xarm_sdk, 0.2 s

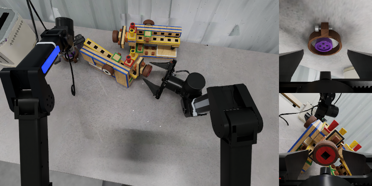R 477 -10 130, 42 91 0, 67 -31 67, 71. L 596 367 47, 37 33 -87, -67 74 0, 92. Camera 134 1 757, 37 3 -93, 8 -100 0
right.set_servo_cartesian([477.2, -10.1, 129.9, 90.3, -47.6, 155.0])
right.set_gripper_position(651)
left.set_servo_cartesian([595.9, 367.1, 47.1, 180.0, 29.5, -138.0])
left.set_gripper_position(842)

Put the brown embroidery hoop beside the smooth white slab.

right.set_servo_cartesian([477.2, -10.1, 129.9, 90.4, -47.8, 155.0])
right.set_gripper_position(662)
left.set_servo_cartesian([601.3, 371.0, 36.7, 180.0, 29.5, -138.0])
left.set_gripper_position(849)
